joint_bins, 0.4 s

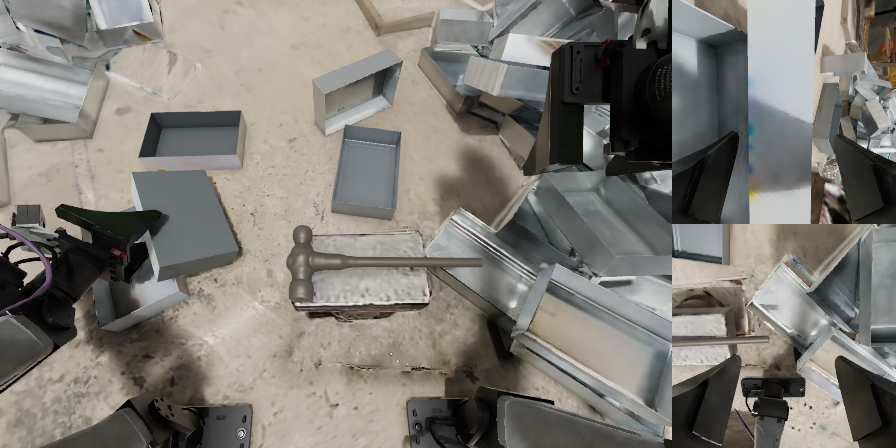R joints -11 85 109 -87 -4 -9, 273 -266 302, 45 -1 -89, -2 -100 0, 87. L joints 45 83 23 25 54 -39, 301 303 87, 91 -24 -33, 20 -44 87, 87. Camera 78 1 559, 44 -3 -90, -2 -100 2

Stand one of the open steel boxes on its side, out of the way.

128 128 128 128 128 128 255 121 137 128 135 125 125 255
